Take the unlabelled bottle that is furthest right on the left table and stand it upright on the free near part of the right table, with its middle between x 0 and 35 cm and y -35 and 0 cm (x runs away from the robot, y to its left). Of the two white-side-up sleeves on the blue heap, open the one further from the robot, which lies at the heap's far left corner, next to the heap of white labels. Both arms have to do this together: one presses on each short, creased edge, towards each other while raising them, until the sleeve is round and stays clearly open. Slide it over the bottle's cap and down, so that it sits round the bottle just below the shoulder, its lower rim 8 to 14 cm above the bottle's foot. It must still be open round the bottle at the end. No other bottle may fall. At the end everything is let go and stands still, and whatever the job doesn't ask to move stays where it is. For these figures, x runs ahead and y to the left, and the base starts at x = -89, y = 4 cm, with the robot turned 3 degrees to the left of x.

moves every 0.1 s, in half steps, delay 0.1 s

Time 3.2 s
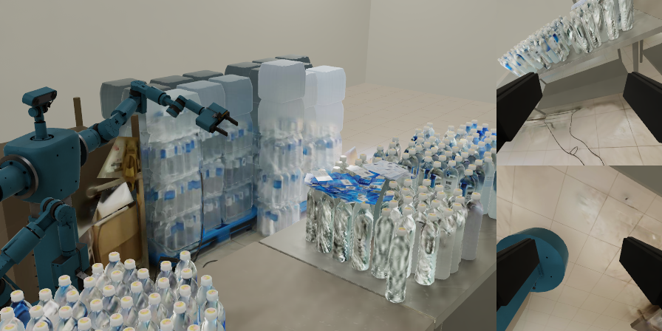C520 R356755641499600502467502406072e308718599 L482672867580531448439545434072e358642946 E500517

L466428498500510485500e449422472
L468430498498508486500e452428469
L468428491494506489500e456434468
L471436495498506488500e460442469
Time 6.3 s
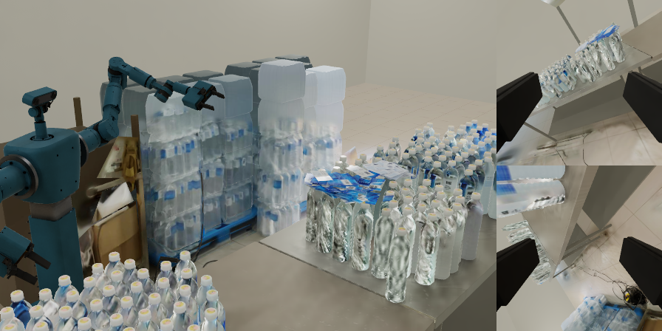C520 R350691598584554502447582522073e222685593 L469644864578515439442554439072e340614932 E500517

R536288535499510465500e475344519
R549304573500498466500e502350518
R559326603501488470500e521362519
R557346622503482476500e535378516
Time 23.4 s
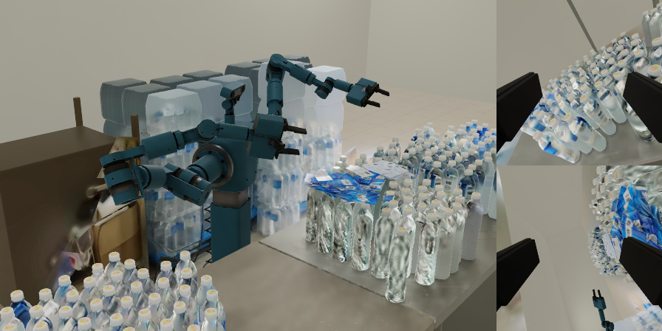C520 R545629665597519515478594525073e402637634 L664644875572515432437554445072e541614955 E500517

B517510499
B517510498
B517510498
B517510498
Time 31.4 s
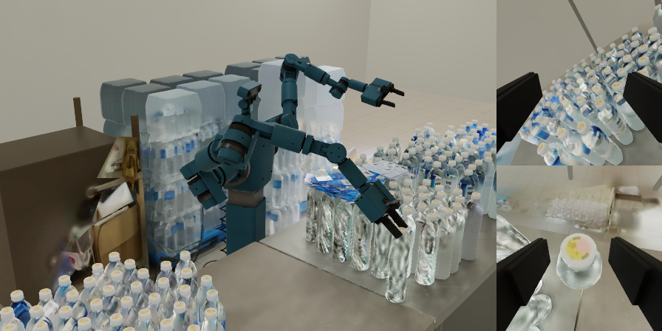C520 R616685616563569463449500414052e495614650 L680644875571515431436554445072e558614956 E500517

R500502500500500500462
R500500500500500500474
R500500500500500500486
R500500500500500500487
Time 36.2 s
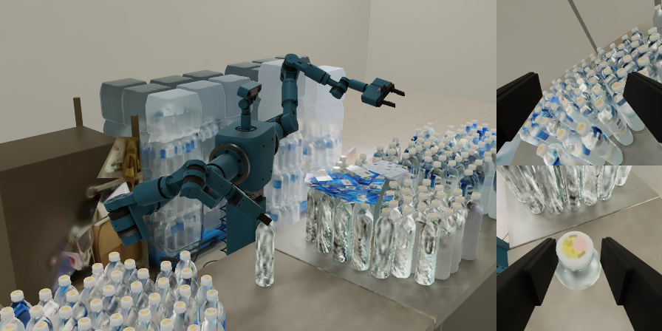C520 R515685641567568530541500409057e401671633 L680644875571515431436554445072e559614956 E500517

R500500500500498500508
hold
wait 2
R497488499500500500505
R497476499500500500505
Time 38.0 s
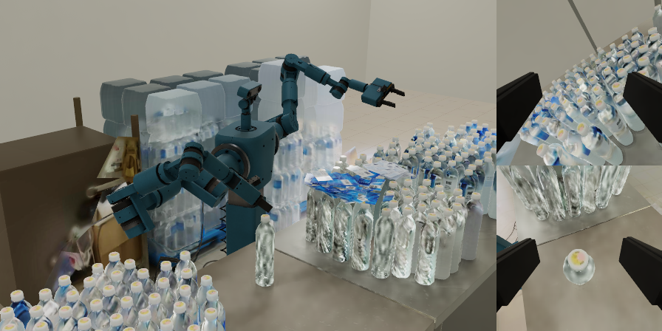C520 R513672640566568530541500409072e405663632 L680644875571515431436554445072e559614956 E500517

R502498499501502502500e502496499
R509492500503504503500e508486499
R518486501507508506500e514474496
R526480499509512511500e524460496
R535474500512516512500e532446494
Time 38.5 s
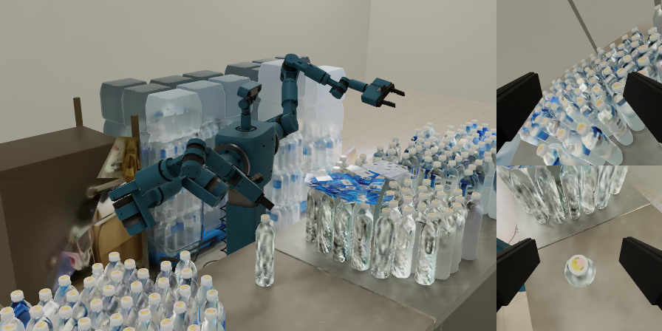C520 R517668640565570530534508406072e409657631 L680644875571515431436554445072e559614956 E500517

R547470503515520513500e541438495
R555466506516522517500e553430496
R566464510517524519500e565422498
R575464515518528521500e571418503
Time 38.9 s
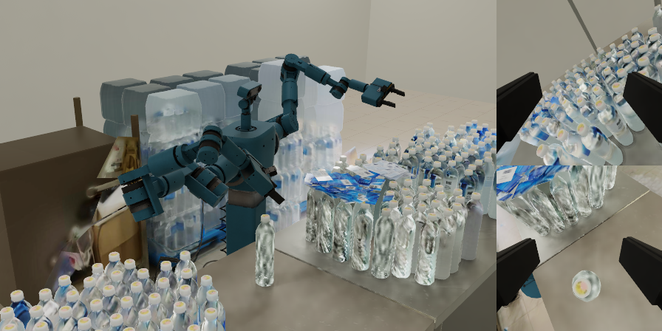C520 R529660641561574528515524404072e420643631 L680644875571515431436554445072e559614956 E500517

R584464522520530520500e582416507
R592466529520530520500e589418513
R597470536520530520500e599420517
R605472545520532520500e606424523
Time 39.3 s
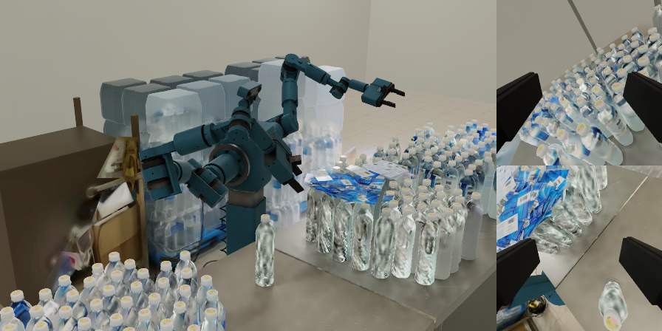C520 R546653646558577526491538408072e436628634 L680644875571515431436554445072e559614956 E500517

R609478554520534520500e611428529
R611484562520534520500e615436537
R610490569520532520500e617444542
R611496578519532518500e617452547
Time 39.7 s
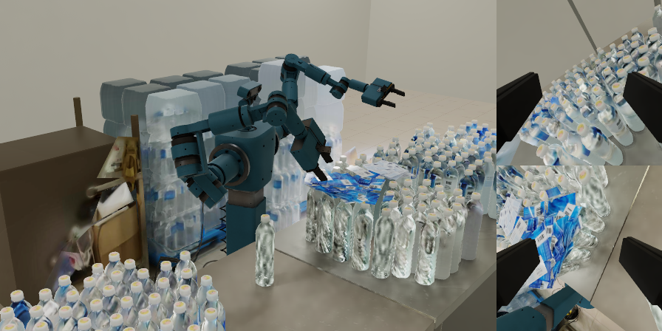C520 R572649661552582524459549423072e461614642 L680644875571515431436554445072e559614956 E500517

R607502584518530516500e612462551
R601508589518528516500e609470552
R595512591517528514500e604478557
R589516592516526512500e595484556
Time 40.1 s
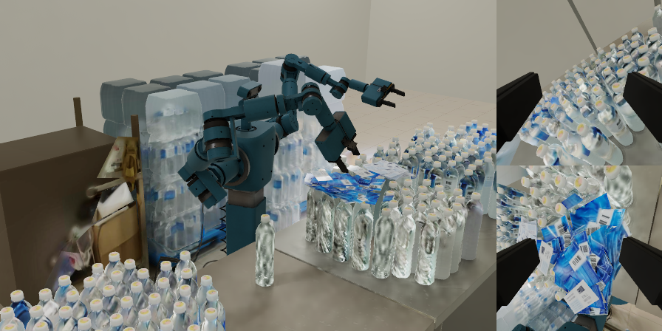C520 R593650679549584525438553443072e483608652 L680644875571515431436554445072e559614956 E500517

R578518588515524513500e588490555
R568520584514520511500e578496553
R557520580513516510500e567500547
R546518569510516509500e555502541
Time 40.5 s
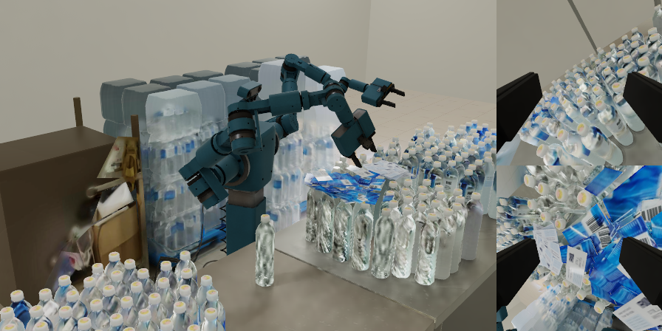C520 R606654695546585526426553459072e498606662 L680644875571515431436554445072e559614956 E500517

R536516556507512506500e543502533
R527514541504508505500e531502526
R515508524503504503500e520502515
R506504508e507502506
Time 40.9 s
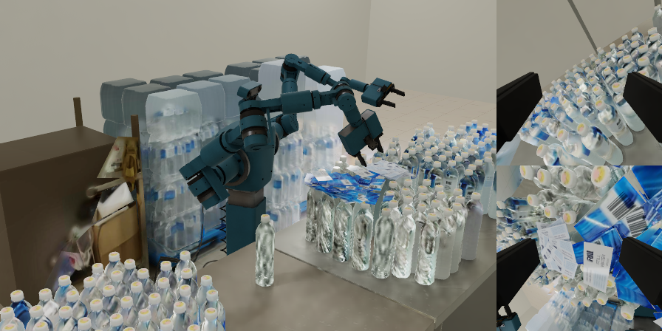C520 R611656703545585527423552464072e504606667 L680644875571515431436554445072e559614956 E500517

hold
hold
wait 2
L500492500501500497500e499498498
L502474495507502490500e496490491
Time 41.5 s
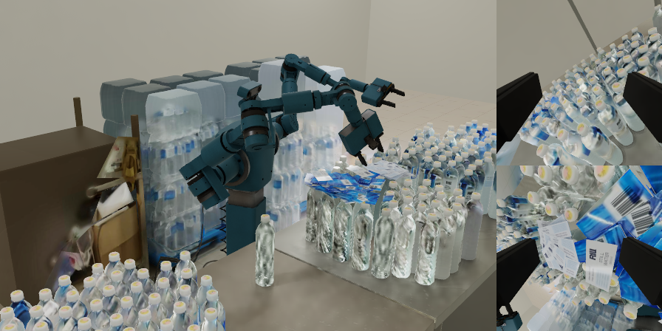C520 R611656703545585527423552464072e504606667 L680643875571514431437556446072e559613955 E500517

L502448486515506480500e495480478
L500426476526510469500e492470466
L493410459534514463500e491460456
L483398437540518458500e490454443
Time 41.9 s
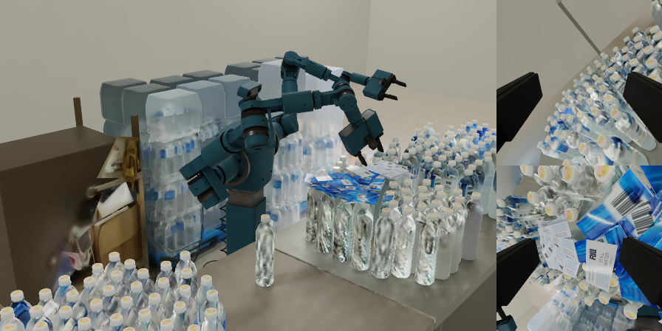C520 R611656703545585527423552464072e504606667 L680629869569512428447575461072e558608949 E500517

L472396412549524452500e493450431
L458406385556530449500e497448418
L444426359562534448500e500448406
L430450336570538450500e501450394
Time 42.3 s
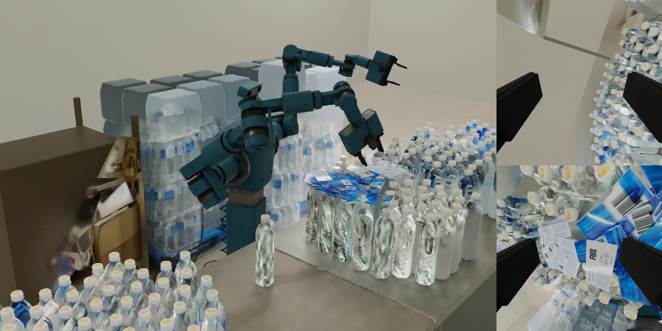C520 R611656703545585527423552464072e505606667 L671608846557519420476597506072e557598932 E500517

L417480322575542452500e507456383
L409512315576546455500e513464376
L403542315578548459500e519472369
L399566321579548461500e519482365
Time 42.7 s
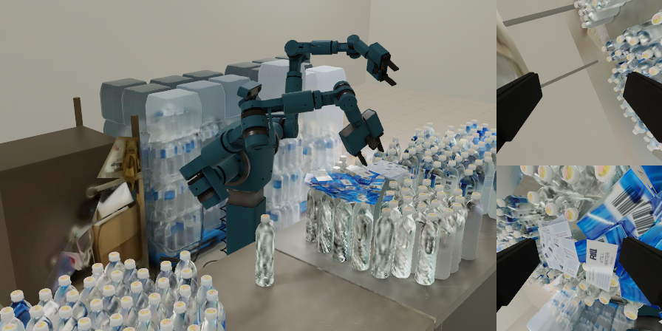C520 R611656703545585527423552464072e505606667 L652609808541548423519578559072e559591907 E500517

L398582333575548462500e523494363
L398594348572546466500e524504365
L399600365567544468500e524516367
L400598378560542472500e522524372
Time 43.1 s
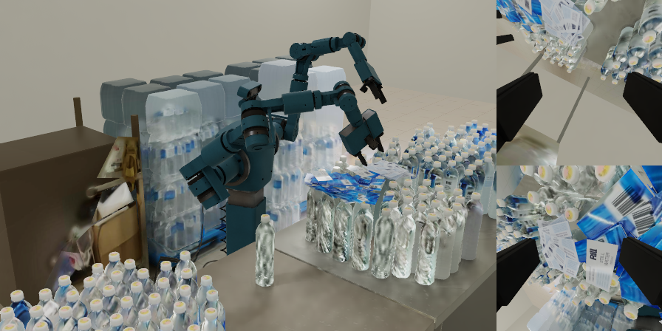C520 R611656703545585527423552464072e505606667 L627630773534578447562523575072e564592876 E500517

L404592391553540477500e523532378
L408586405546538480500e522540386
L414578418537534484500e518542398
L418568429529528487500e513544407
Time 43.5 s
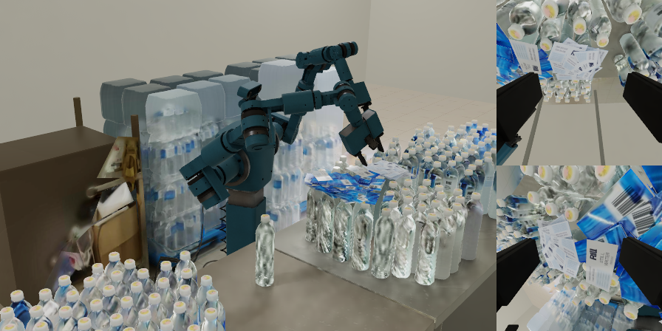C520 R611656703545585527423552464072e505606667 L609647754535587465581491558072e568599854 E500517

L426560441525524491500e511544416
L434552450519520494500e507544427
L445544461515516495500e506538440
L457534471513514499500e503532453
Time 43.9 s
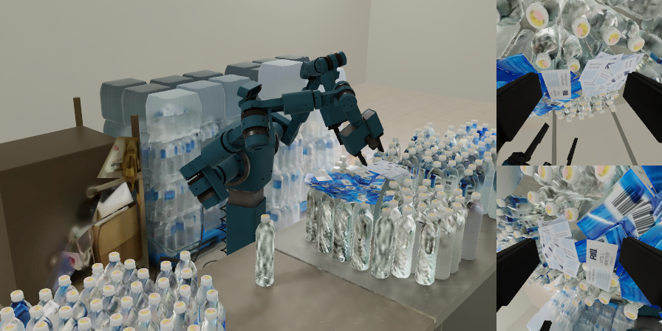C520 R611656703545585527423552464072e505606667 L597656746535589472587480546072e570606841 E500517

L469524479509510500500e503524466
L482514488e501514482
L491506495e502504495
hold
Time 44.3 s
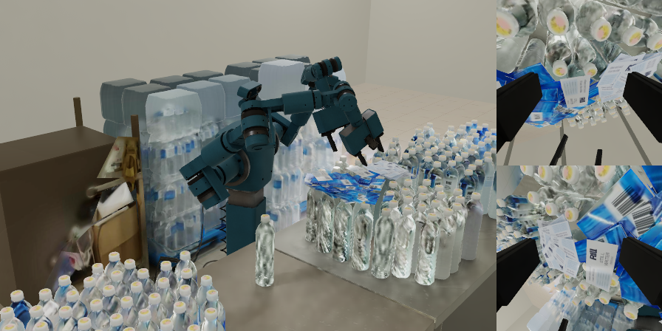C520 R611656703545585527423552464072e505606668 L593659743534590474589479541072e570610835 E500517

hold
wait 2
R501500502495500513500 L504500494503500507495
R501500502488500527500 L507498490506498515495
R506502508483500531492 L509500485508496518493
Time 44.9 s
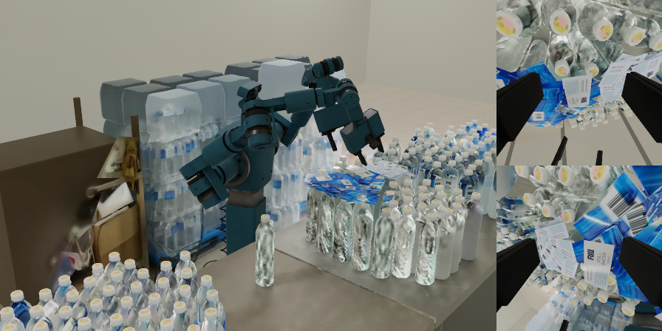C520 R611655702536590524418543463072e512608675 L593659742529593476589483541068e570613831 E500517

R508502508483500531492 L510500483509498520495
R509502509485498531491 L509502481507498521493
R508498508485500531494 L513496490504498518494
R506500508491500519500 L512492492509496509500
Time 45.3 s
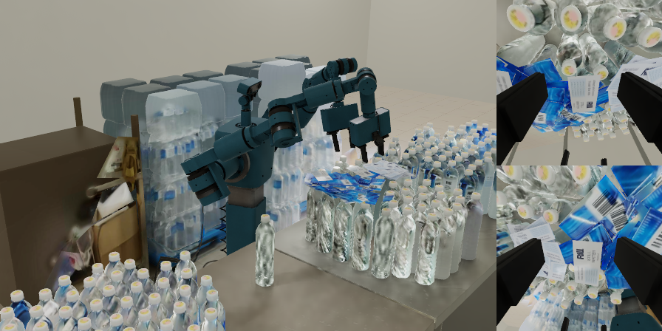C520 R611656702514598512411518459061e530611692 L594659739515597480591495541060e571616822 E500517

R505502511494500516494e557512555 L506496493504498509495e508460492
R500494500496500511494 L505492496509498505495
R507502506490500513500 L505496496503500507500
R494494496494500511500 L500496496501500508500
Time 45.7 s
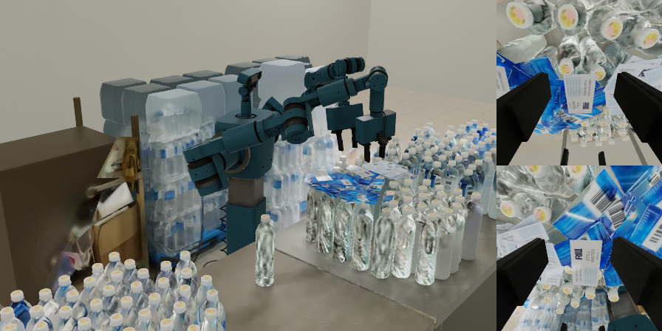C520 R612656703504600507409506458056e542614702 L596659738510598483591499542055e573610821 E500517

R505506511
hold
hold
hold
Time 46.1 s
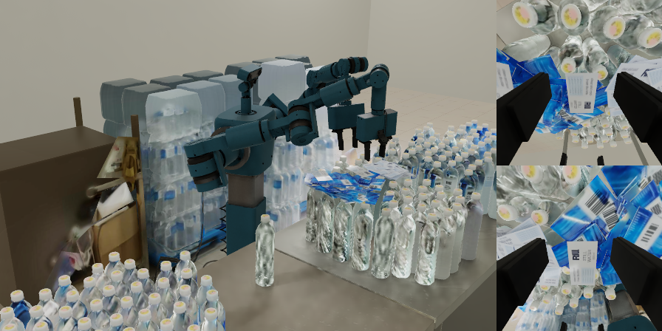C520 R613656703503600507409506458056e545616705 L596659738509598483590500543055e575609821 E500517

R500512500498500501485 L500508500501500502485
R500522500498500501485 L500520500502500504485
R498530501498500501493 L501526497500500504493
R498530501 L501526497
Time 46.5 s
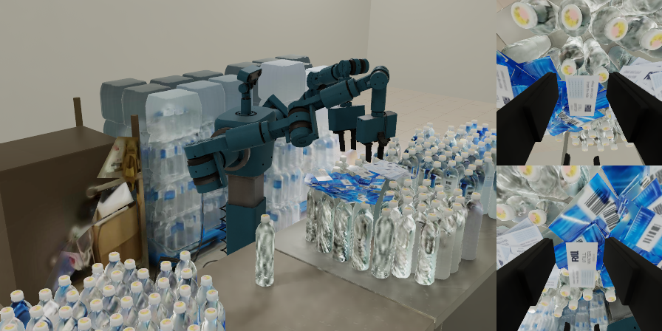C520 R612660704502600506409504458042e544615704 L596661738506598482590502543042e576611820 E500517

R500528500498500501500e467450460 L502524499502500504500e510496507
R497518497e470452467 L500520500e510488509
R493508494496500502500 L500512500
R498512495 L499512498499500503500
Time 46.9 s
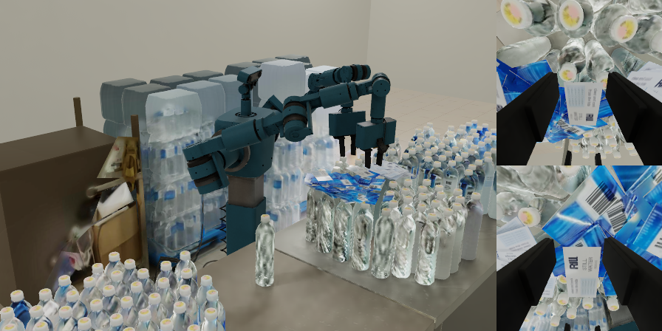C520 R612665704501600505410503457042e540611700 L596666737505598483591502542041e577612821 E500517

R500514500 L500512500
R500512500 L500512500500500504500
R499512498498500501500 L500510500
R499510498 L500510500
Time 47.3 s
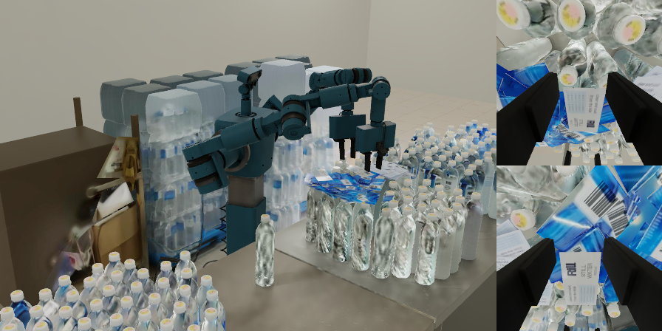C520 R612668704501600503410502457042e539610699 L596669737503598483590505543041e578612822 E500517

R500508500 L500508500
R500508500 L500506500
R500508500498500501500 L500506500501500502500
R500506500 L500506500e508510499
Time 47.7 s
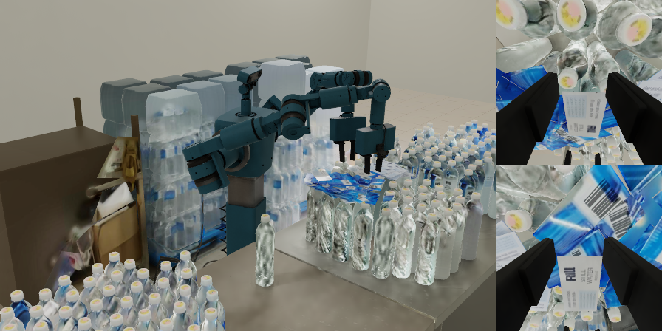C520 R612670704501600503410502457042e538610699 L596671737502599483590505542041e579612822 E500517

R500506500e502502490 L502506499
R498504501e501502488 L499504498
R500504504 L500504500499500503500
R501504502
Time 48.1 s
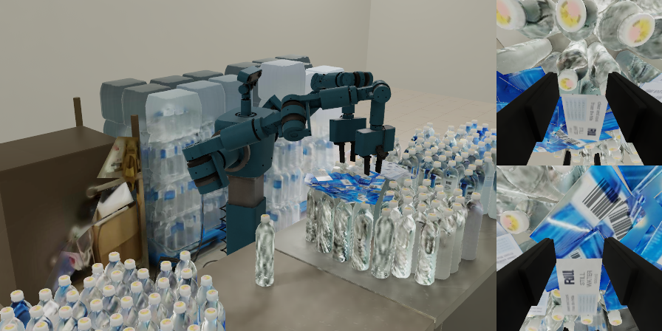C520 R612671704500600502410501457042e538609697 L596672737501599483590506542041e580613822 E500517

R500504500 L500504500
R500504500 L500504500
R499502498498500501500 L500504500
R499502498
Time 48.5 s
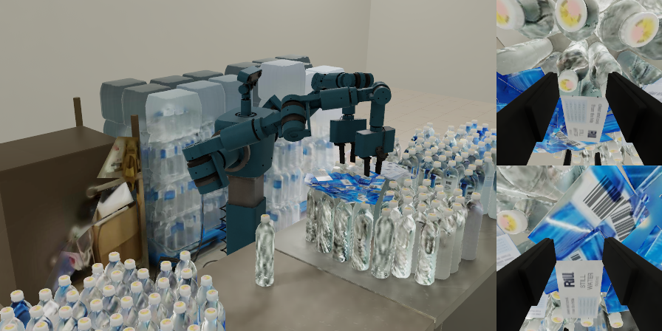C520 R612672704500600502410501457042e538609697 L596673737501598483590507542041e581613822 E500517

R500504500 L500502500
R501504502 L500504500501500502500
R500504500 L500504500
R500504500 L502504499
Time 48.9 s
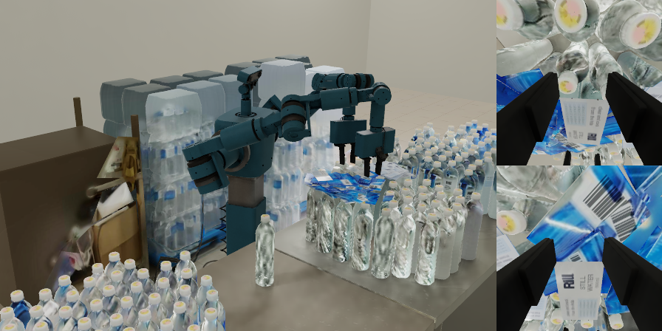C520 R612673704500600502410501457042e538609697 L596673737500599483590507542041e581613822 E500517

R500504500 L500504500
hold
hold
hold
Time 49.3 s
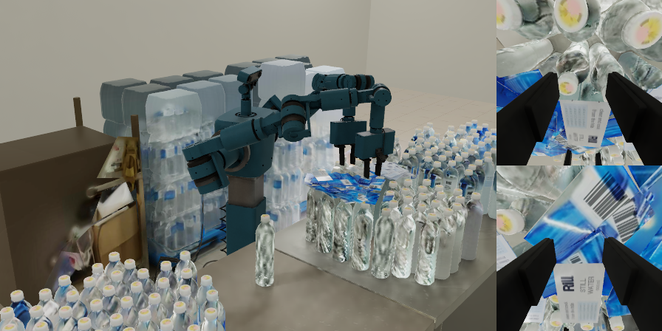C520 R612674704500600502410501457042e538609697 L596674737500599483590507542041e581614822 E500517

hold
R500506500498500501487 L504506498500500500487
R500514500498500501487 L505514498500500500487
R498514501500500500488 L505516498501500502488
R497512503500500500492 L503514497501500502492
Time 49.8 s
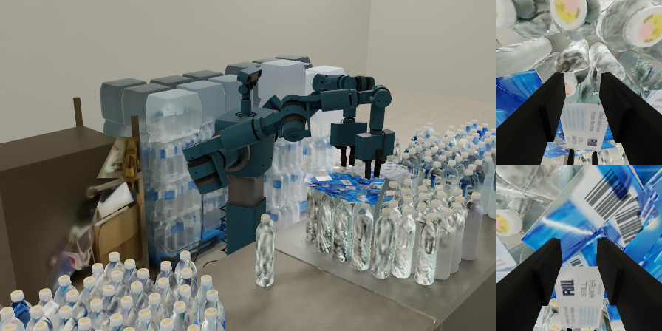C520 R612676705500600501410500457026e538609696 L597677737499599483590508542025e582615822 E500517

R495506504500500500495 L503508492
R496500506 L503502492
R496498506503500501500 L503502492
R496498506505500502500 L503500492
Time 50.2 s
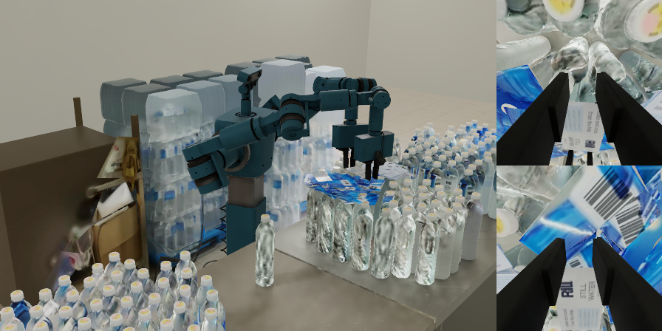C520 R611676705500600501410501457023e538610695 L598677735499599483590508543023e582617820 E500517

R496496506514500507500 L504498494
R498492505520500511500 L502498495
R501490506519502509500 L501494493497498499500
R500492509517500508500 L502492495
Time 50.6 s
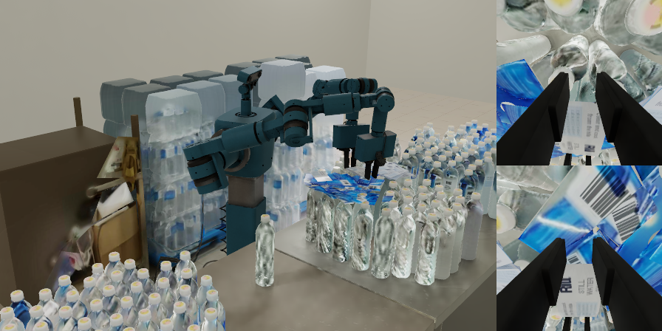C520 R611674705494599514409500458023e542615695 L598677734499599483590508542022e582619818 E500517

R499490507509500505500 L504488494
R500488509 L503488492497500499500
R498486510 L503488492
R498486510 L504486494497500497500
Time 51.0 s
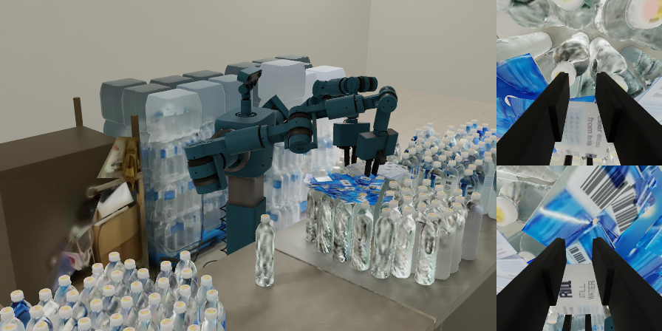C520 R610672706492598516409500458023e544617696 L598674733500598481590508542022e581618818 E500517

R496488511 L505484491
R496490511e485458485 L503482492
R492484508e491476495 L503480492497500499500e498488501
R497488508 L505486491
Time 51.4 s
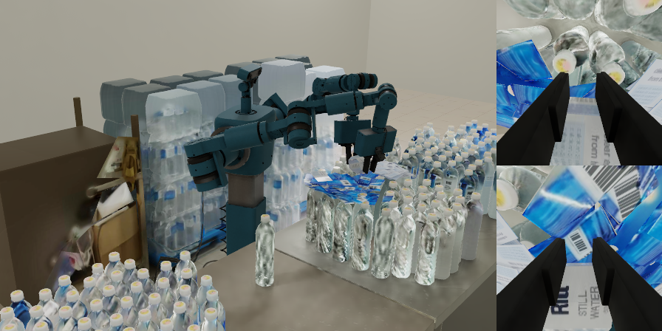C520 R609670709492598516410499457023e543613696 L599671731501598479590508542022e581615818 E500517

R498488505 L502486495
R497480499 L499480498
R500482500 L500482500
R500476500e502492510 L500478500e498488501
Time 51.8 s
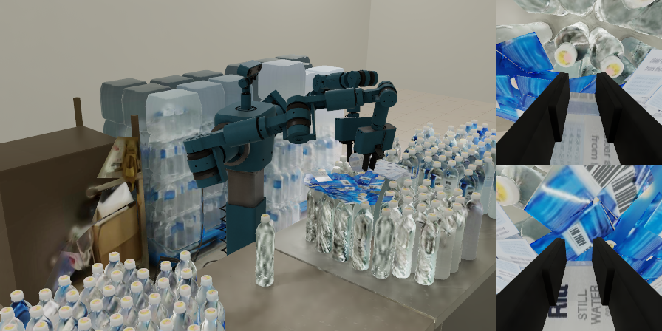C520 R609667710492598517409499458023e542608695 L600668731502598479590508542022e581612818 E500517

R501480502 L499480498
R499476498e501492506 L500476500e498488501
R500488500 L500488500
hold
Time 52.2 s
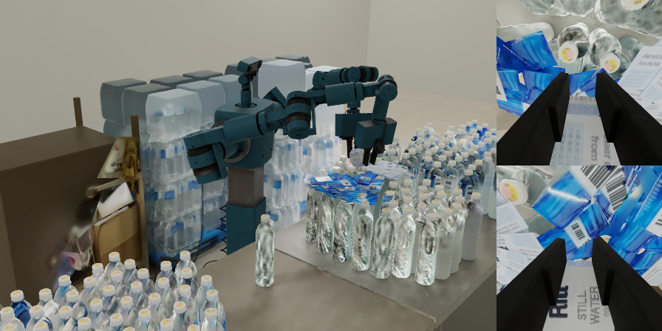C520 R609663709492598517409500458023e542606695 L600665731501598478590508543022e581610818 E500517

hold
hold
hold
R500510500 L500506500
R499522498 L500516500
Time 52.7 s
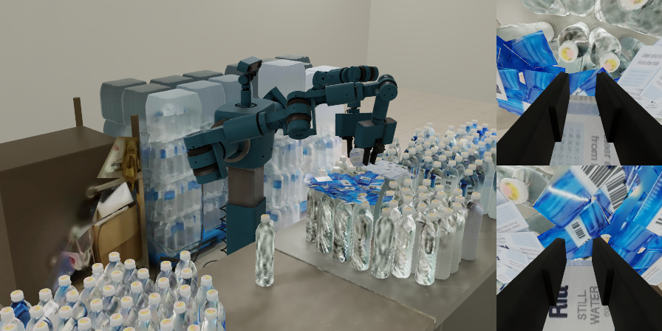C520 R609665710492598517410499457023e542606695 L600665731501598478590508543022e581610818 E500517

R501526497 L500520500503500501500
R501526497 L499518503
R499522498 L499514503
R502518490 L495506509
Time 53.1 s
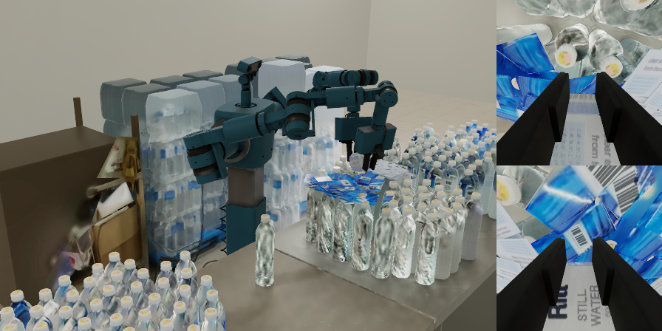C520 R609670710492598517410500457023e542606692 L599670731501598480590508542022e582609819 E500517

R506518484 L492502517e506478519
R504512489 L494498511
R506512489 L494498511
R508518483 L493502514
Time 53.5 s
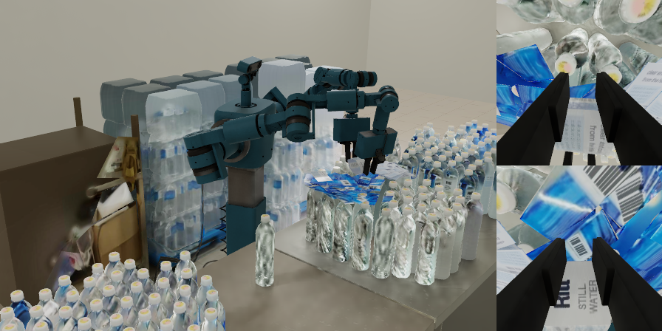C520 R611674707492598517410500457023e542608691 L598670734501598480590508542022e583606822 E500517

R506514489 L494500511
R498506501 L500498500
R495502509 L504498494
R495498509 L504498489
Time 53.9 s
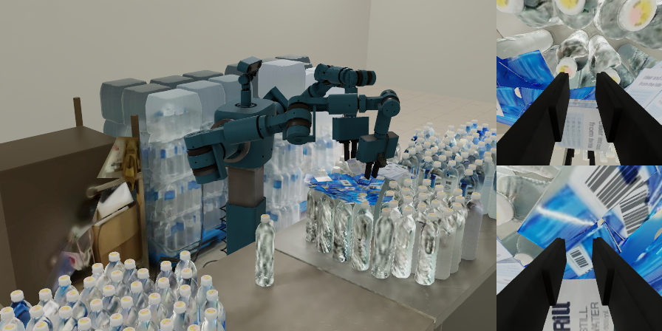C520 R611675707492598517410500457023e543608690 L598669734501598480590508543022e583605823 E500517

R497494508 L503502492e498520481
R497488508 L505500491
R495484509 L502498490
R496484506 L503498492
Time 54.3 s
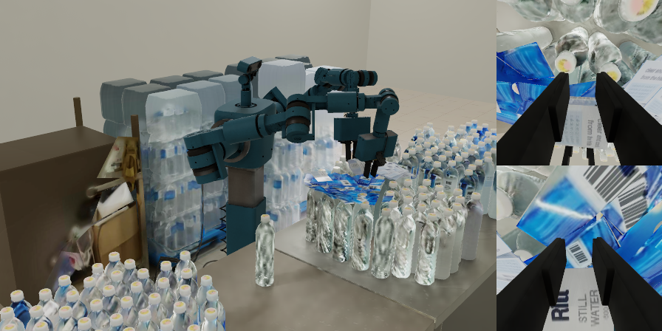C520 R610673708492598517409500458023e542607690 L599669732501598480590508543022e583608820 E500517

R498484505 L502498495
R498486505 L502498495
R498486505 L502496495e495516485
R498486505 L502496495
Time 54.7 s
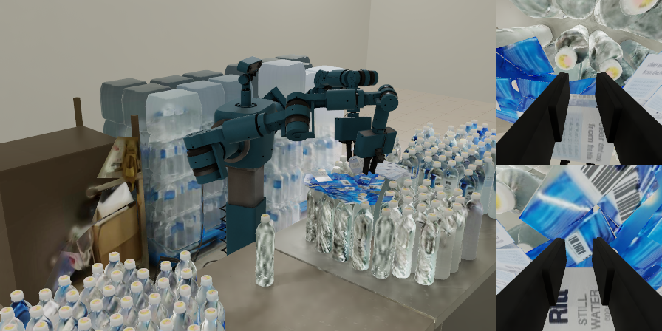C520 R609671709492598516409499458023e541606691 L600669731501598480590508543022e583610819 E500517

R498488505 L502498495
R499492503
R501486502 L500490500
R500480500 L500480500
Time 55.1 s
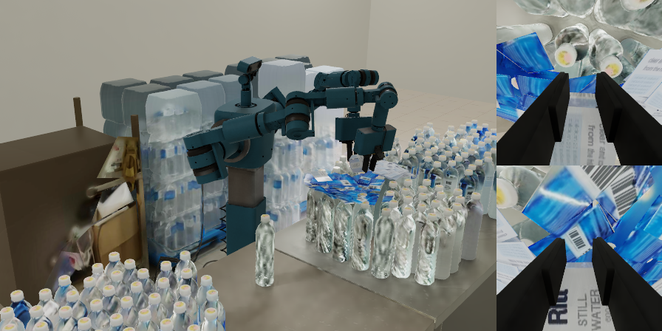C520 R609669709492598516409499458023e541604692 L600668731501598480590508543022e583610818 E500517

R501478502e494456487 L500478500e499460498
R500472500 L500474500
R500482500 L498482501
L500496500
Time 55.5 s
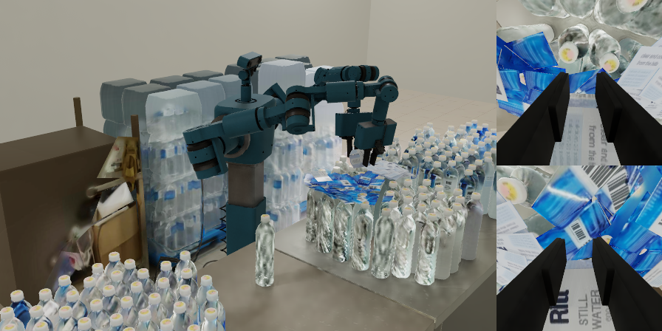C520 R609664709492598517409500458023e541601692 L600664731501598479590508543022e583607818 E500517

hold
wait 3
B498495497
B495491494
B493487491
